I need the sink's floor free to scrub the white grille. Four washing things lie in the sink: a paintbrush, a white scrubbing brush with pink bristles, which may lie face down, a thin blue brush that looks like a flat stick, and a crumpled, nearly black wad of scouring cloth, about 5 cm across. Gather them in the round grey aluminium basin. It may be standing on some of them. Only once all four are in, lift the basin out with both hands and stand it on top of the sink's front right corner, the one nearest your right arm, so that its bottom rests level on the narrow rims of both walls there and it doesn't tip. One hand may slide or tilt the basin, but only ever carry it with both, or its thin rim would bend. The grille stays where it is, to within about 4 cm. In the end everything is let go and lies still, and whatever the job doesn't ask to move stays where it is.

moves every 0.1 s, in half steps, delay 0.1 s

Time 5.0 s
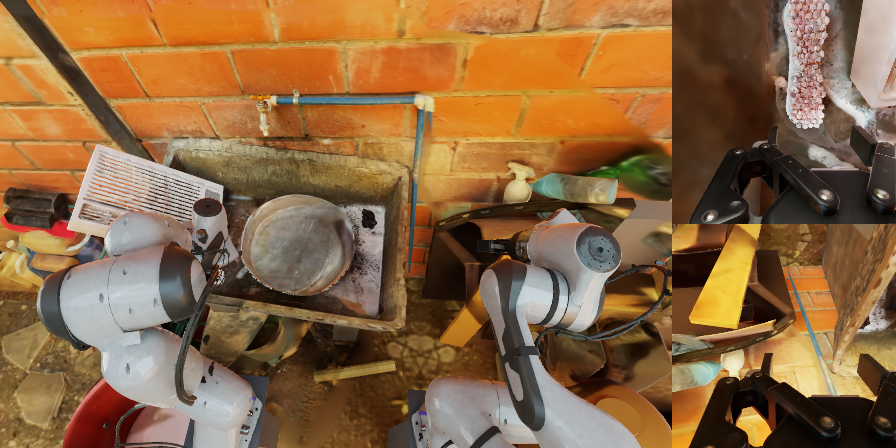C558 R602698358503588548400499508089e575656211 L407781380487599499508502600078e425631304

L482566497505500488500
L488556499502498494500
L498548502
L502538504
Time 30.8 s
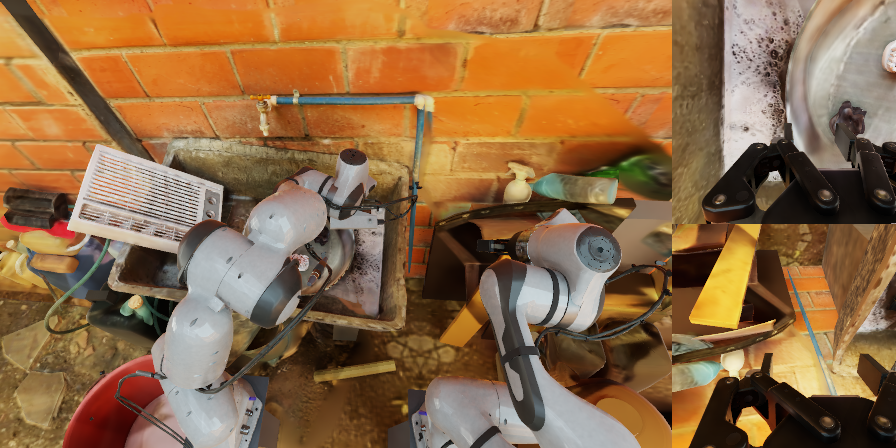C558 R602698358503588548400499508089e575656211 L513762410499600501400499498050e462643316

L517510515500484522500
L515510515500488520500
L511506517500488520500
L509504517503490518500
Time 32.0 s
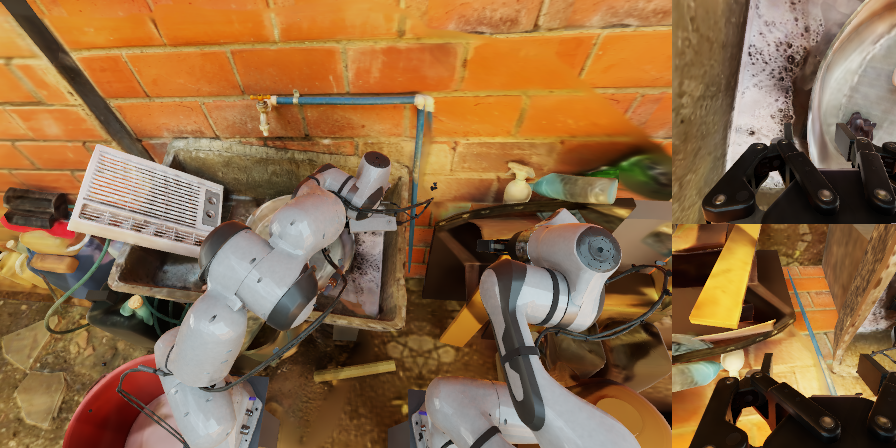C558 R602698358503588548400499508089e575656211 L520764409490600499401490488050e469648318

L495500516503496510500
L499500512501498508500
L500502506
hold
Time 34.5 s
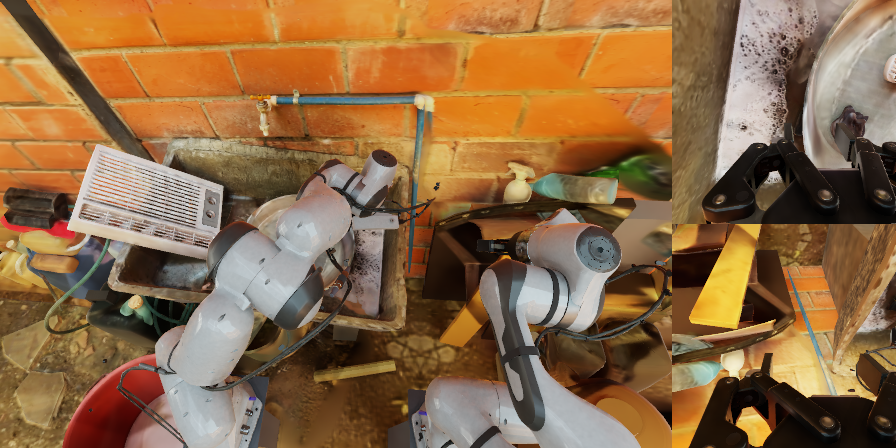C558 R602698358503588548400499508089e575656211 L520764411485599500402485486050e471649318

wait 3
L494522502
L488544503
L488562505
L491570509
L497568514
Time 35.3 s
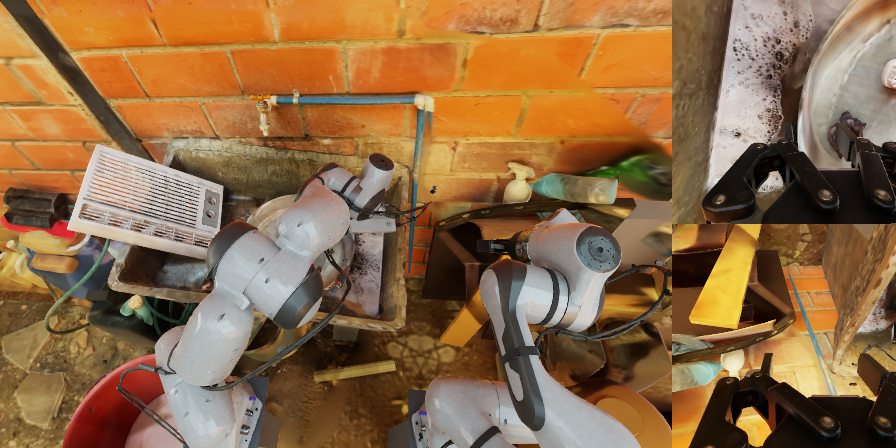C558 R602698358503588548400499508089e575656211 L517769409484599498402484486050e471650319

L503556514
L507548517
L509540517504500494500
L509538517502500494500
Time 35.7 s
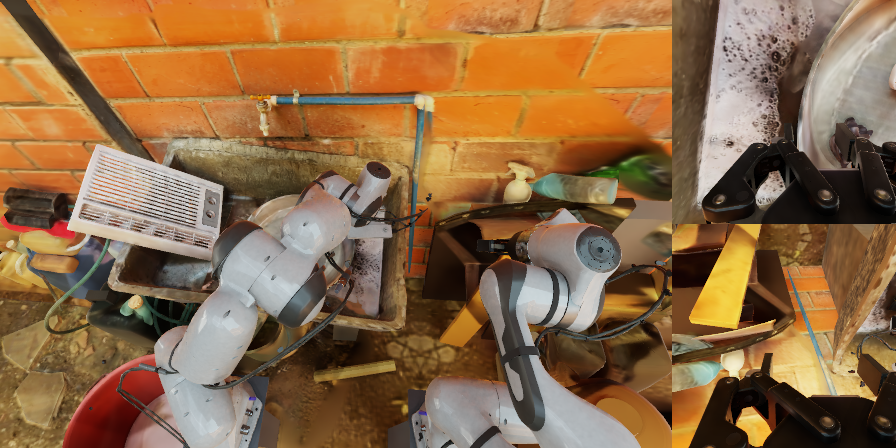C558 R602698358503588548400499508089e575656211 L516775409483599499402483486050e472652320

L509534515502500494500
L509534515
L509534515
L509530515
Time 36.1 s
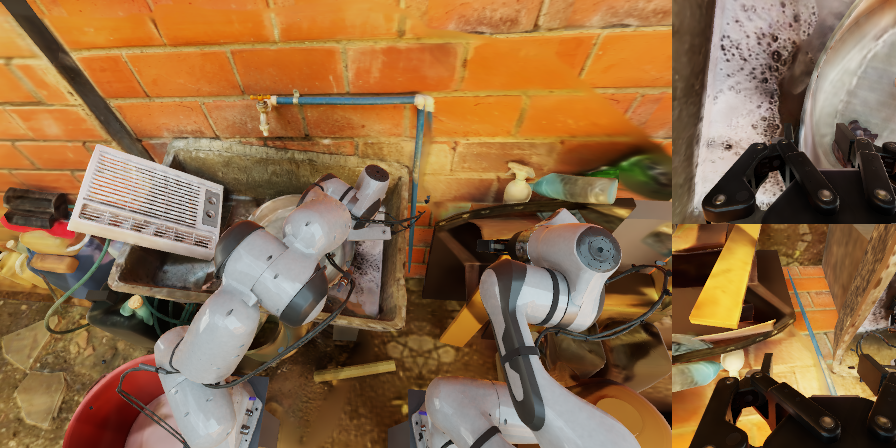C558 R602698358503588548400499508089e575656211 L515777409483599499402483486050e473652321

L509528515
L511522517
L511518517
L511518517502502494460
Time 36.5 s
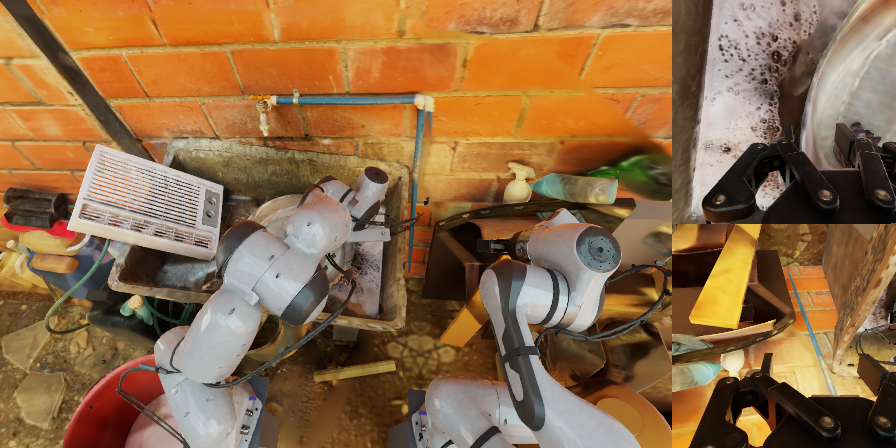C558 R602698358503588548400499508089e575656211 L515779409483599499402483486050e473653321

L511518517502502494460
L509518513502500496460
L505512510502500498464
L506504506500500500475
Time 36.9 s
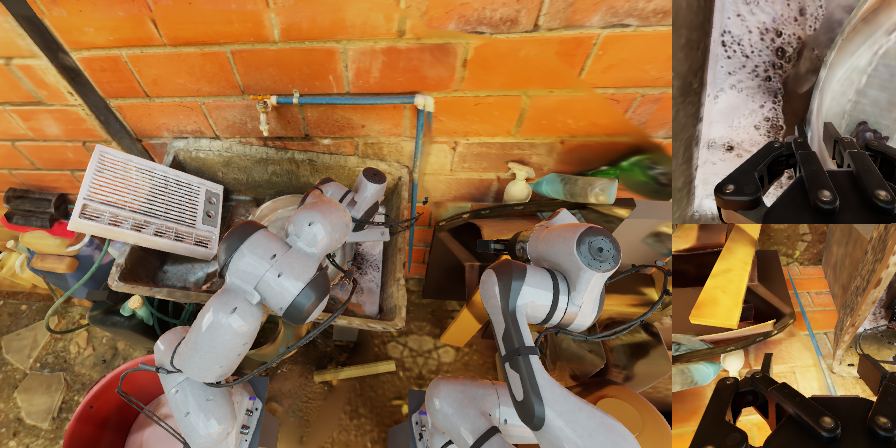C558 R602698358503588548400499508089e575656211 L516781410486599500402486486016e474654322

L504496504500500500484
L504496504500498500484
L504498504500498500484
L504496504
L504496504
L504496504
L504498504
L504498504
L504498504
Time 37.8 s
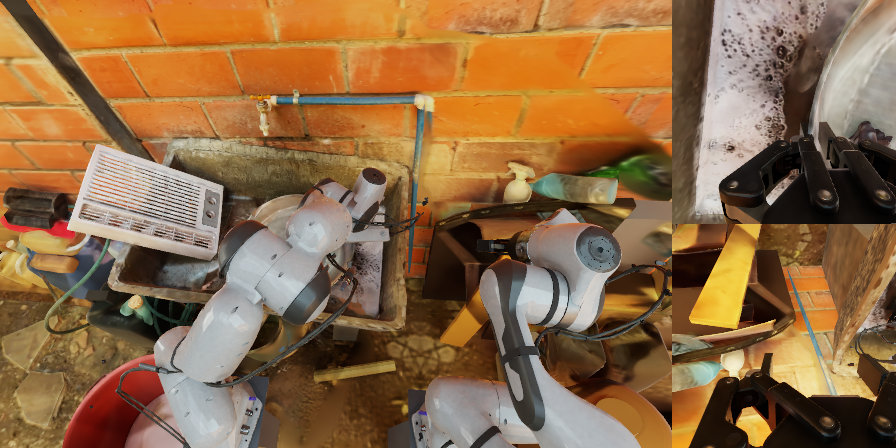C558 R602698358503588548400499508089e575656211 L516780411486599500402486487016e474654322

hold
hold
hold
L502502498
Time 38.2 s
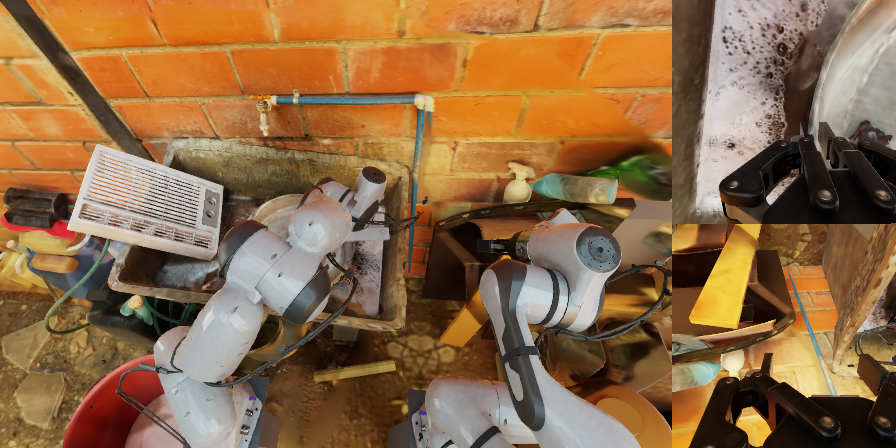C558 R602698358503588548400499508089e575656211 L516780411486599500402486487016e474654322

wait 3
L500494496500500498490
L500486496500500496490
L494478496501500490490
L490472495503500486490
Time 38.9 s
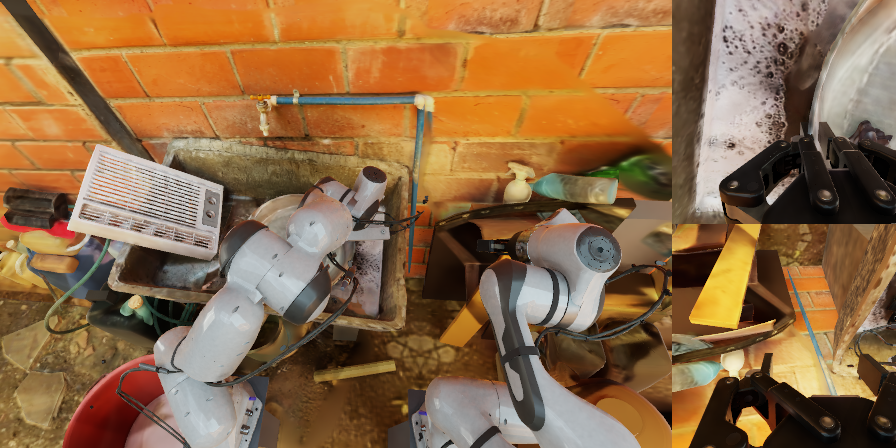C558 R602698358503588548400499508089e575656211 L516780411486599500402486486015e474654322

L467472489503500486490
L443476484503502488490
L420482476501502490490
L402488470500504494490
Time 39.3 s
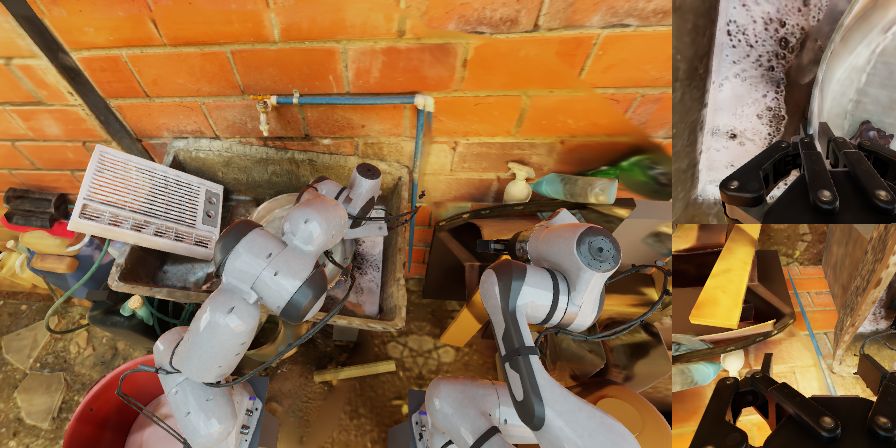C558 R602698358503588548400499508089e575656211 L514777413491600501402491485015e471652322

L392494468
L394500466
L412500467500508500490
L424508470500508504490
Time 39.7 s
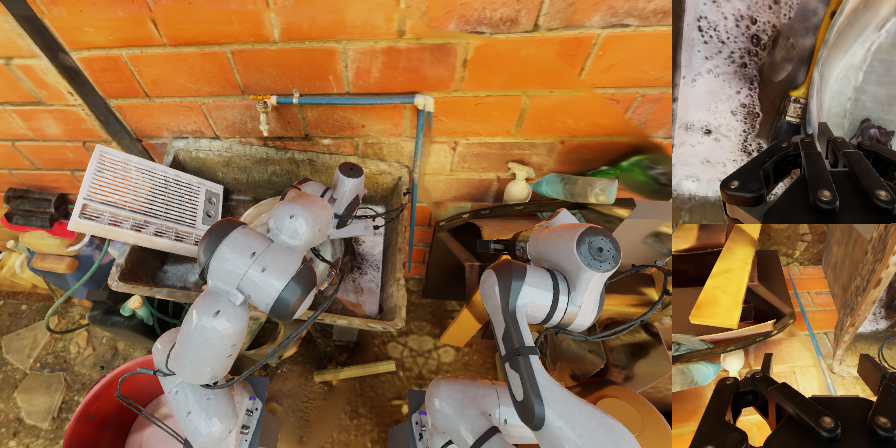C558 R602698358503588548400499508089e575656211 L503777411492600500402492483014e467648320

L434514473499508508490
L440518475499508510490
L442518477501510510490
L445516480501510510490
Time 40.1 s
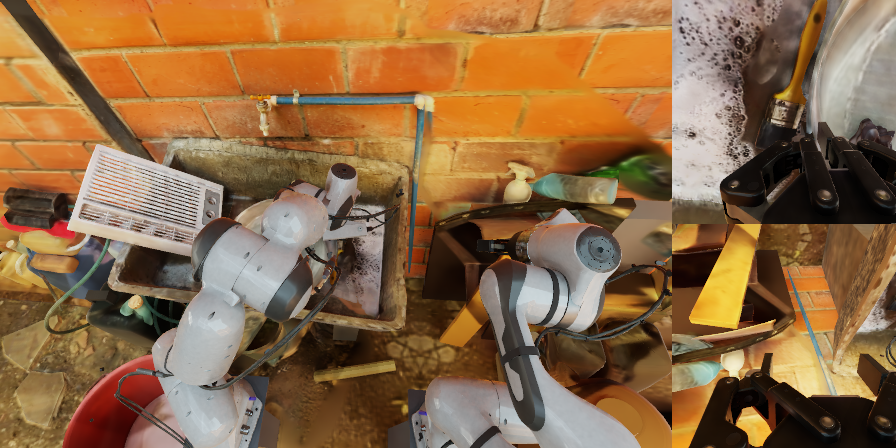C558 R602698358503588548400499508089e575656211 L500778410491600499402491482014e465647320

L447520482501510512490
L445524482501510514490
L445526482501510516490
L445528482501508516490
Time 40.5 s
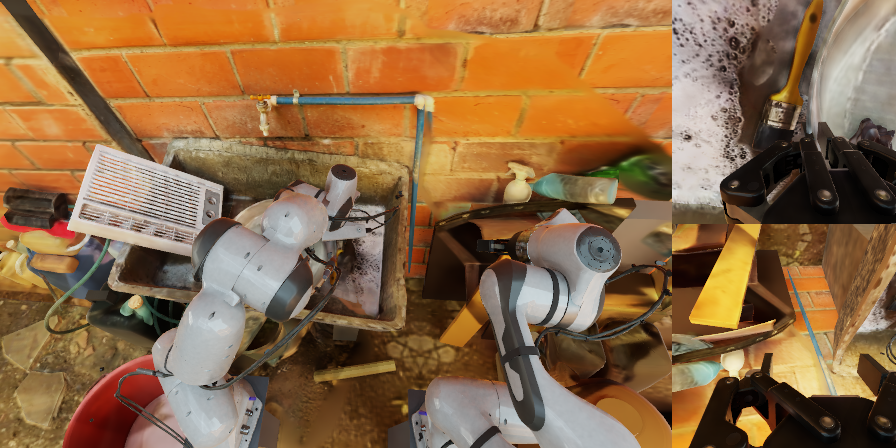C558 R602698358503588548400499508089e575656211 L499778410490599499402490484014e466647320

L449528482499506516490
L451526484499506516490
L451524484499504516490
L451522486499504514490
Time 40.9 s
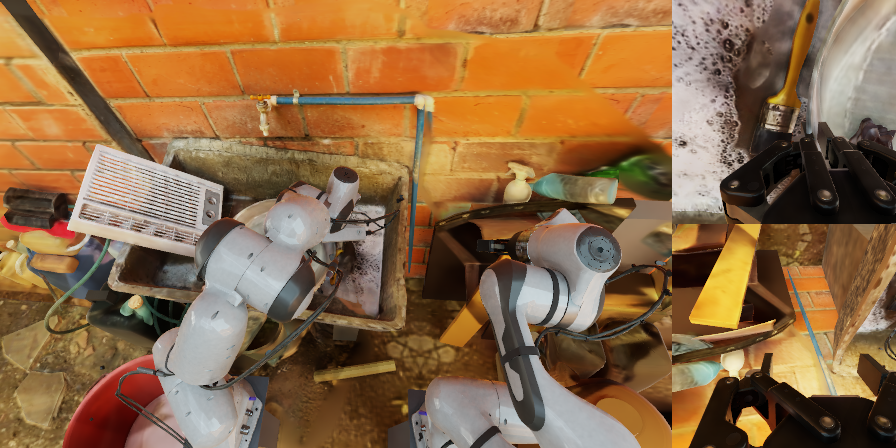C558 R602698358503588548400499508089e575656211 L499780409487599500402488485014e467648320

L451520486499504514490
L453518488499504512536
L453518488499504512536
L453516488499504512535
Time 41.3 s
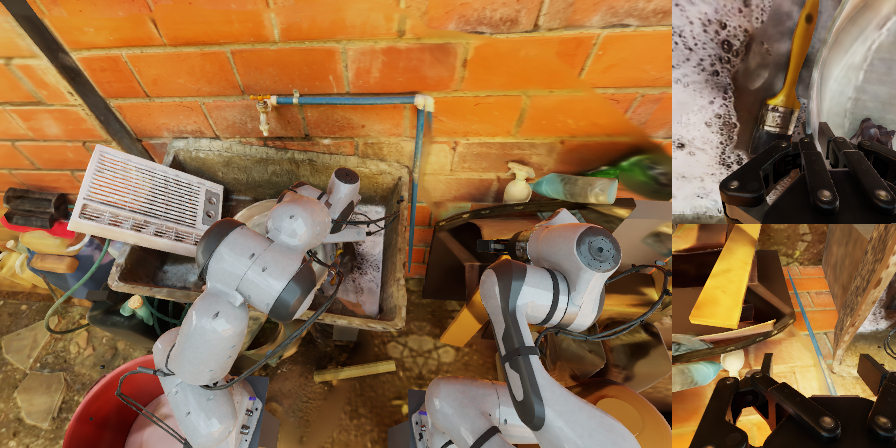C558 R602698358503588548400499508089e575656211 L498781409486599499402486484025e467648320

L461510491501504510525
L475500492501504508515
L486494495502504504505
L494490496
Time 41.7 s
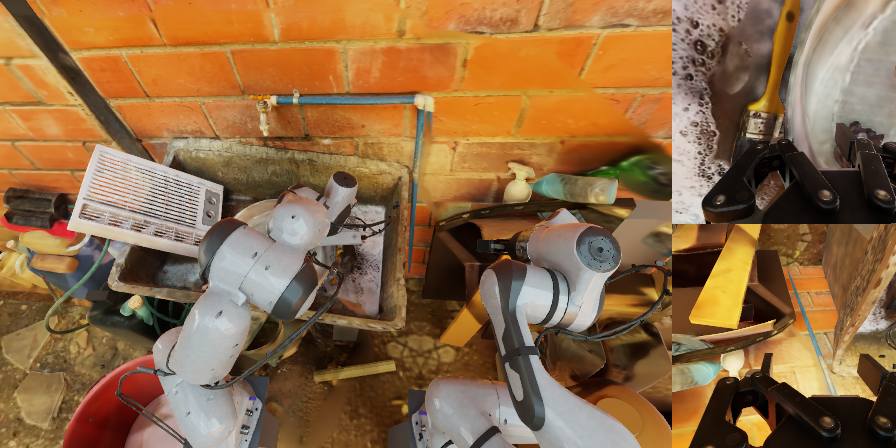C558 R602698358503588548400499508089e575656211 L493783408482598499403482486051e468649321

L496492496
L496492496
L496494496
L496496496
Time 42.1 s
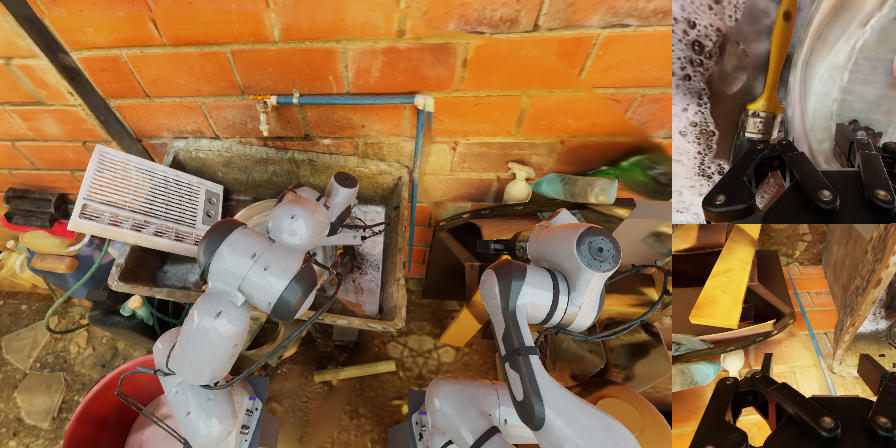C558 R602698358503588548400499508089e575656211 L493782408481598500403481487050e467648320

L498498496
L498500496
L498500496
L498500496
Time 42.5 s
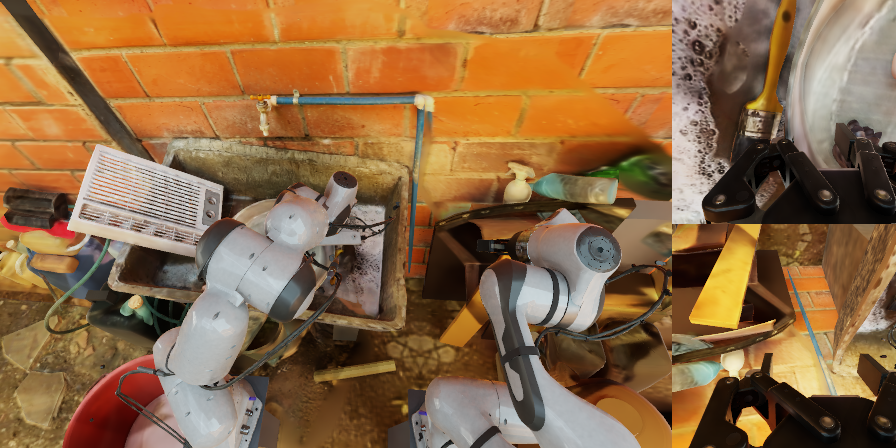C558 R602698358503588548400499508089e575656211 L493782408482598500403482486050e467648320

hold
hold
hold
hold
hold
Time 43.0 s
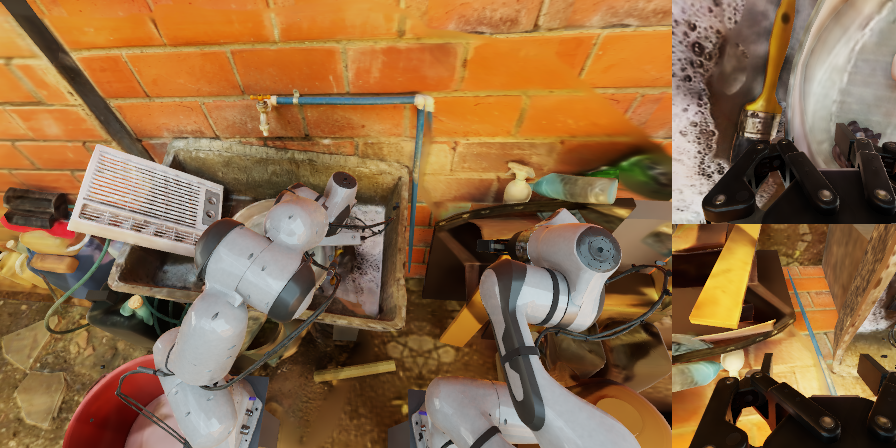C558 R602698358503588548400499508089e575656211 L493782408482598500403482486050e466647320

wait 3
L494500502
L488500501
L480500502
L472500502
L466500501
L466500501
L472500502
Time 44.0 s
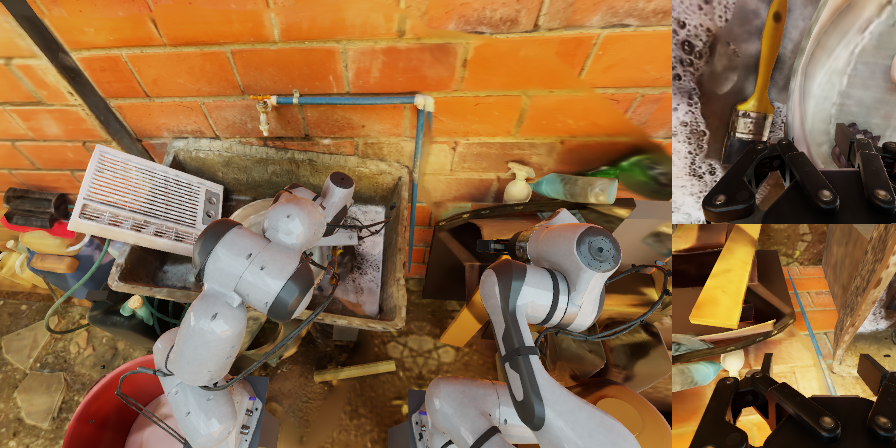C558 R602698358503588548400499508089e575656211 L489782407481598499403481485050e466647320

L476500502
L476500504
L482502505
L492502505
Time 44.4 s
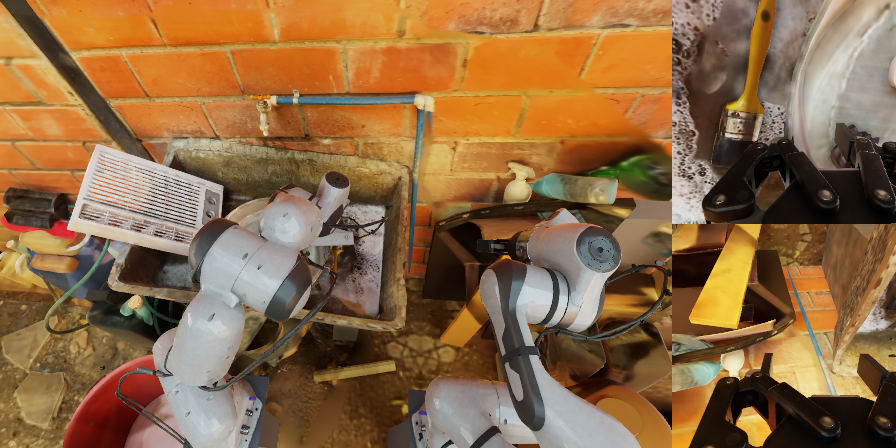C558 R602698358503588548400499508089e575656211 L487782407481598499403481485050e465646320

L502502504
L504502504
L504502504
L504502504
L504502504
L504502504
L504502504
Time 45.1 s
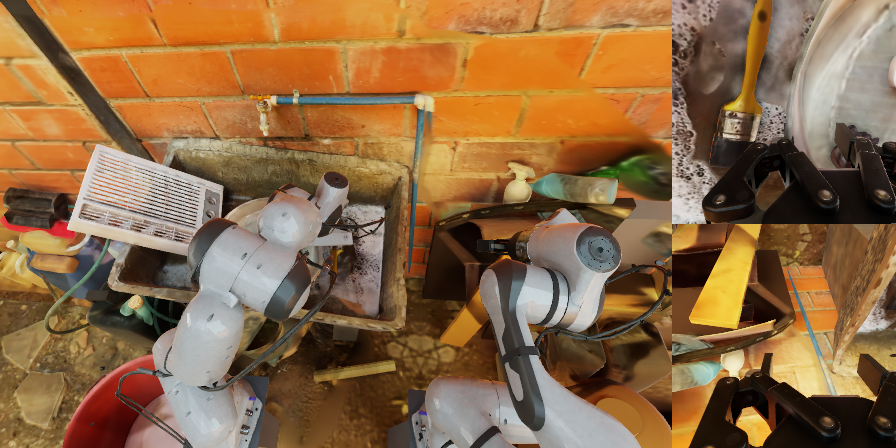C558 R602698358503588548400499508089e575656211 L486782407481598499403481486050e465646320

L504502504
L504502504
L504502504
L504502504
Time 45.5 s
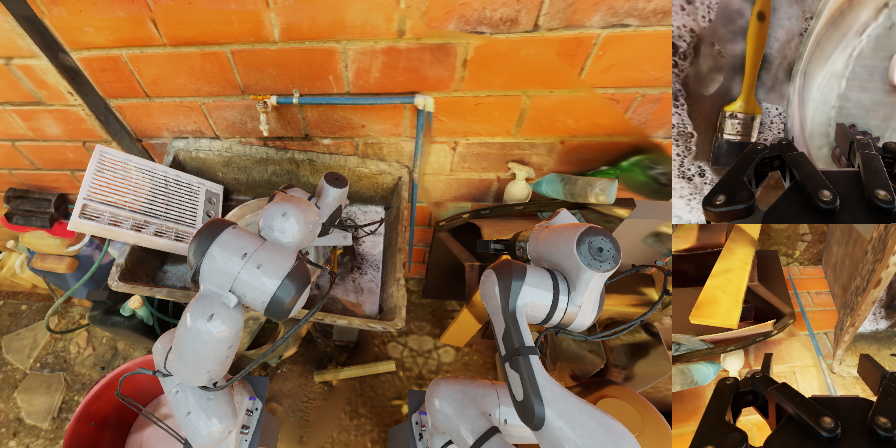C558 R602698358503588548400499508089e575656211 L487782407481598499403481487050e465646320

L502500504
L502500504
L502500504
L502500504
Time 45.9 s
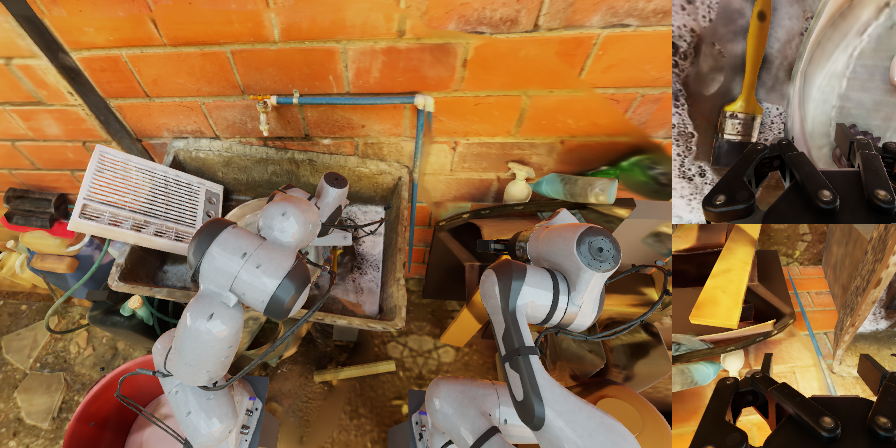C558 R602698358503588548400499508089e575656211 L487782407481598499403482487050e464646320

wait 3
L506480502
L510458503
L523422510
L533392513
L548406528498498502528
L559434541498498504528
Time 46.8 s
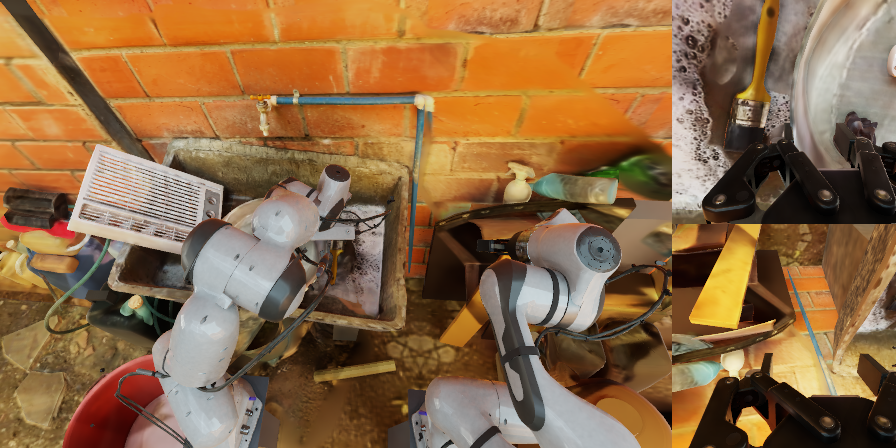C558 R602698358503588548400499508089e575656211 L491772411484599501402484488054e463645319

L561466547498496506524
L559498545488504503514
L559518543476512496500
L555528540467520491500
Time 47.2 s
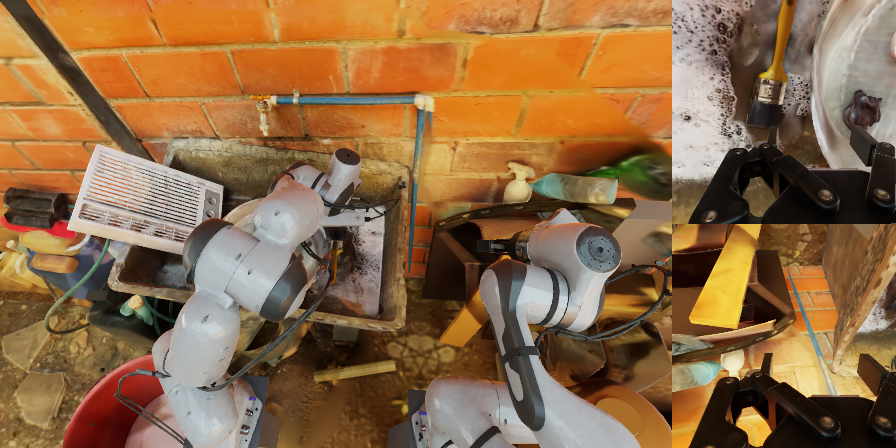C558 R602698358503588548400499508089e575656211 L499767417485599500402485491078e464647321

L551530542463526487500
L540524533471520492500
L540522527471518492500
L543520519471518492500
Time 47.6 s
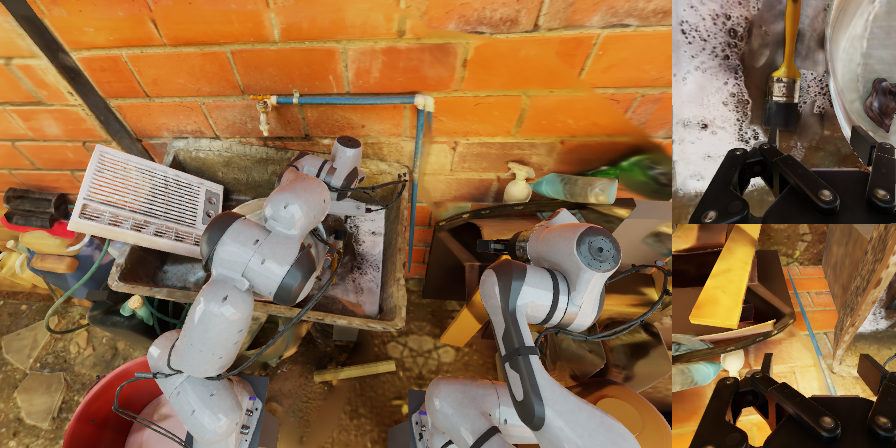C558 R602698358503588548400499508089e575656211 L502770422489599488401489503078e467655330

L545518516471518492500
L537516513478514494500
L533518509480512494500
L530518502480512496500
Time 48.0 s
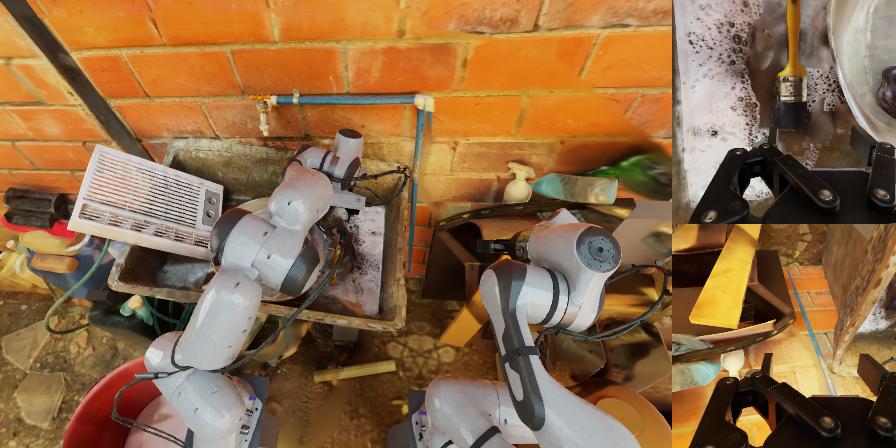C558 R602698358503588548400499508089e575656211 L505772425490597479401493512078e468662336

L530518498478512496500
L530518500478512494500
L530520500476512494500
L526516500480510494500
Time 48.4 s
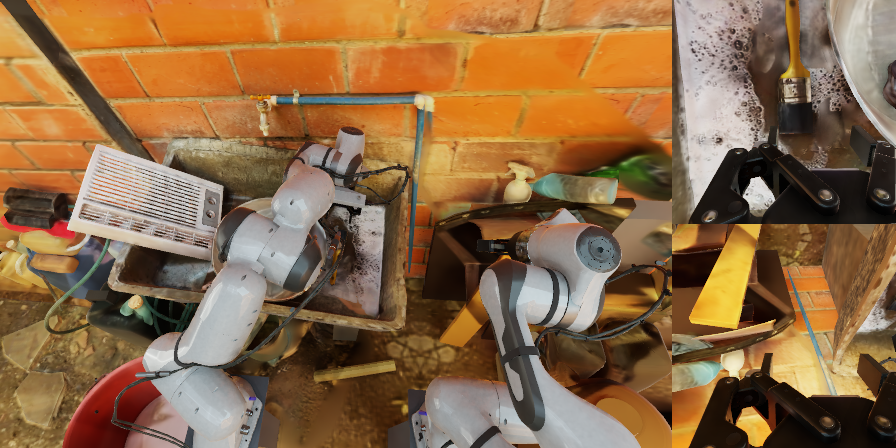C558 R602698358503588548400499508089e575656211 L506774425491596473402496518078e468667340

L522512500486506497500
L520506498490504497500
L521502492492502499500
L521498490492502499500
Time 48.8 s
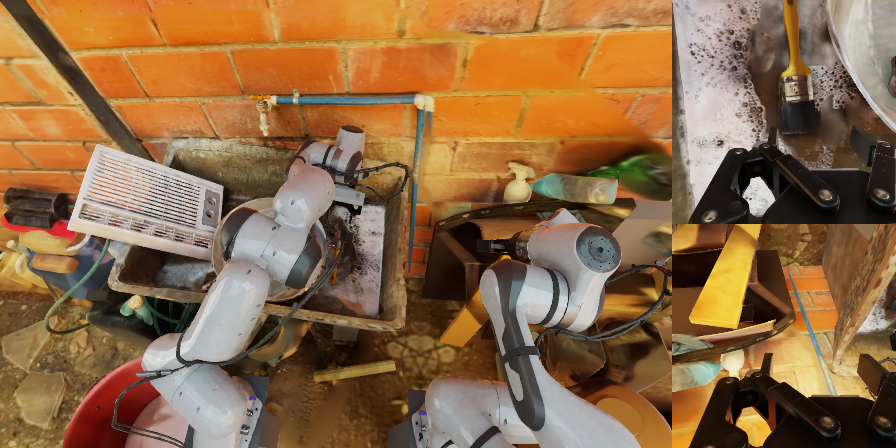C558 R602698358503588548400499508089e575656211 L507776427491595470402497520078e468671343

L519498487492502499500
L517500491494502500500
L510502495
L504504498
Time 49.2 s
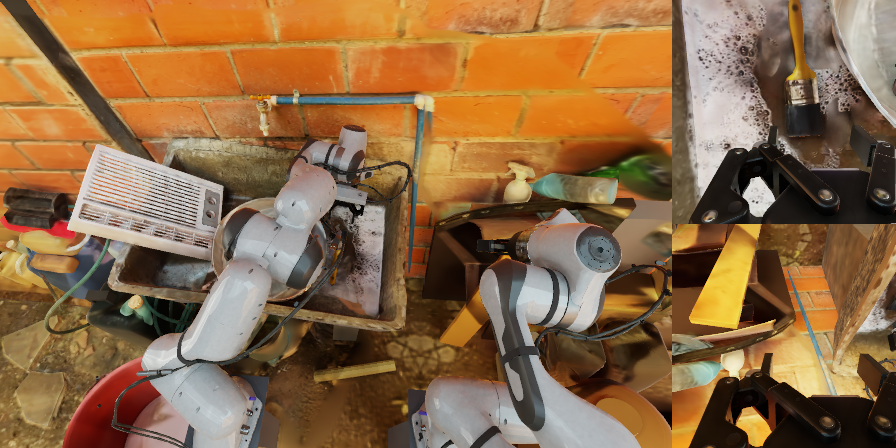C558 R602698358503588548400499508089e575656211 L509776425491594467402498521078e469673344

hold
hold
hold
L498496500
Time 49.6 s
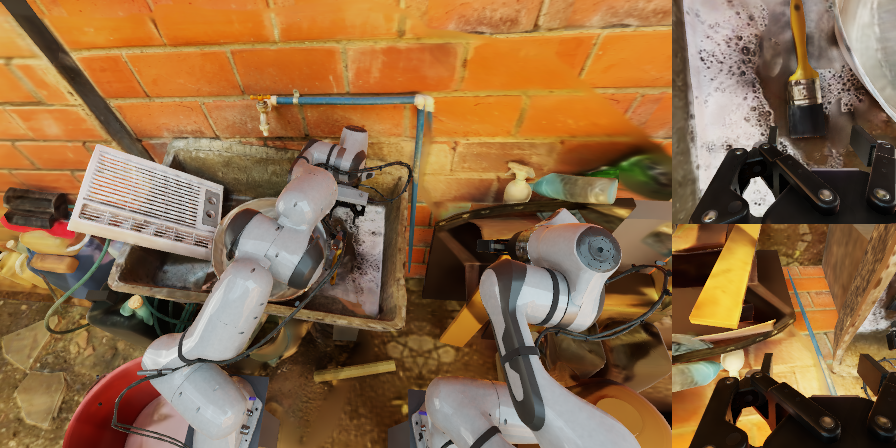C558 R602698358503588548400499508089e575656211 L509776425491594467402498522078e469674344

L498496500
L498496498
L498498498
L496498498
L496498498
L496498498
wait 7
L498514494
L496530494502500498500
